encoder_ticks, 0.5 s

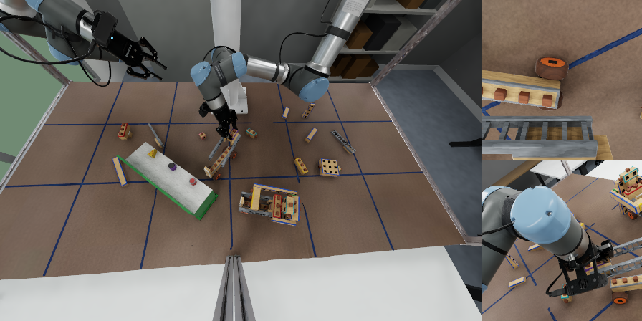R joints 49 -98 136 -28 131 44, 298 -253 425, 13 79 -60, 78 -45 -43, 41. L joints -23 -153 -90 -54 -88 47, 419 16 187, 21 35 -91, -88 48 -1, 63. Camera 857 1 809, -41 7 -91, 6 100 5
2609,928,3594,1727,3536,2548,41,1784,311,1022,1429,1049,2581,63

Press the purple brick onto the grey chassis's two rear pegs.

2609,928,3594,1727,3536,2548,41,1797,305,1039,1428,1094,2621,24
